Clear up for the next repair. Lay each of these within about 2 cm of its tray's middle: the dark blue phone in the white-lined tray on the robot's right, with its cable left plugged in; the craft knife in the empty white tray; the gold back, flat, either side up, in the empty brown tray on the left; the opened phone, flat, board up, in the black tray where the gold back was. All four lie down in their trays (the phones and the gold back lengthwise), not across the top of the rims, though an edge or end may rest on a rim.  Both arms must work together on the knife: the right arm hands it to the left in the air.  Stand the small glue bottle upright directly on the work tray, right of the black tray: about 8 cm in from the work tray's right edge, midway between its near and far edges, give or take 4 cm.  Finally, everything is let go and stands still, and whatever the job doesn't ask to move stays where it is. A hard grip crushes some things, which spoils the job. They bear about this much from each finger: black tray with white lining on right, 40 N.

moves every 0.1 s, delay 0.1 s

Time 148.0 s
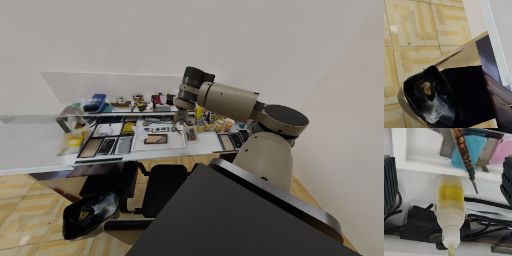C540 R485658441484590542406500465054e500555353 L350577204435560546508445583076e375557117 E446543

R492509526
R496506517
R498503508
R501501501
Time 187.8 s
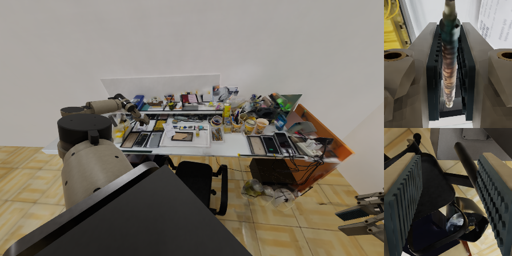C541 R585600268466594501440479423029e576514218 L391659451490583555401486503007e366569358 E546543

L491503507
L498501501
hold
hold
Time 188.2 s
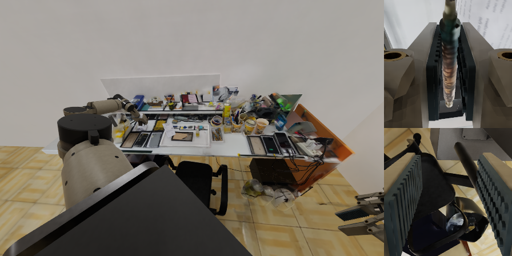C541 R585600268466594501440479423029e576514218 L387660454488583554401486500007e368570359 E546543

L501504503
L501508506
L502515511
L503520515
L503518511
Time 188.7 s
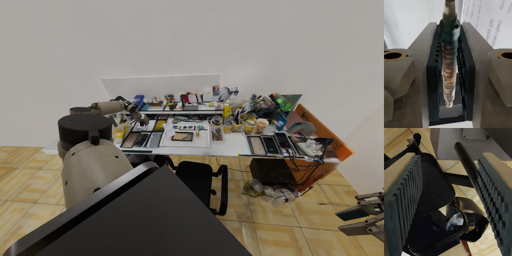C541 R585600268466594501440479423029e576514218 L388665458488583554401486500007e371572362 E546543

L502514508
L501512506
L501511504
L501510503
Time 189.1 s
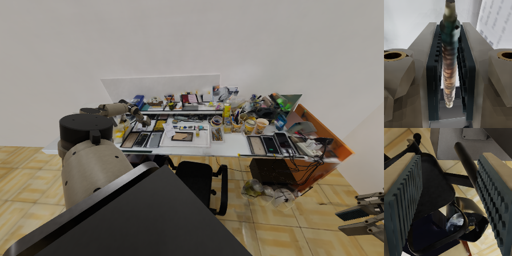C541 R585600268466594501440479423029e576514218 L389671461488583554401486500007e376576365 E546543

L500509503
L500504501
hold
hold
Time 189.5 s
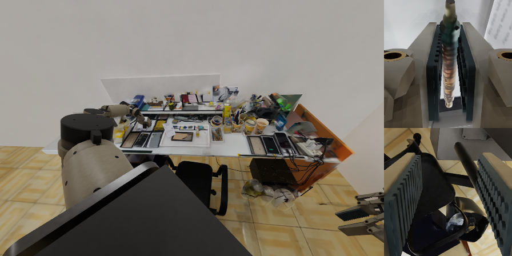C541 R585600268466594501440479423029e576514218 L389674462488583554401486501007e377577366 E546543

hold
L500500500501500499514
L500500500501500499513
L500500500500500500509
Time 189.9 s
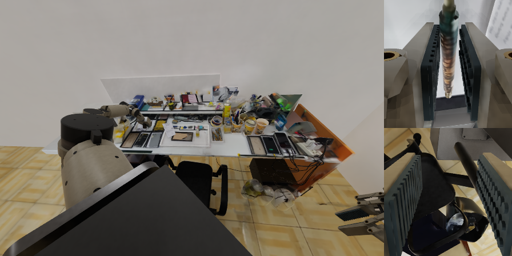C541 R585600268466594501440479423029e576514218 L389674462489583555401486500014e377577366 E546543

hold
hold
hold
hold
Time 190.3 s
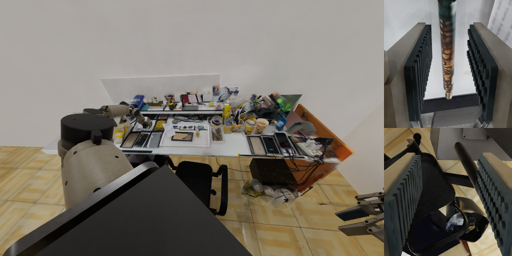C541 R585600268466594501440479423029e576514218 L389674462489583555401486500019e377577366 E546543

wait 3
L500494497
L501487495
L502476492
L503467487
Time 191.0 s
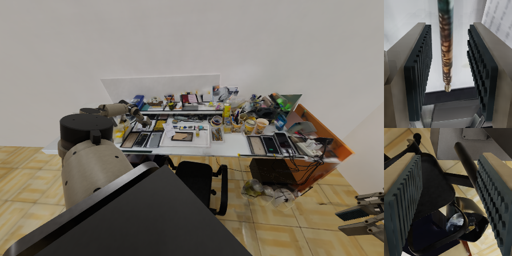C541 R585600268466594501440479423029e576514218 L389670460489583555401486500019e374575364 E546543

L513469484498509501505
L524475483496517502505
L529487483495521503511
L533496484494525504509
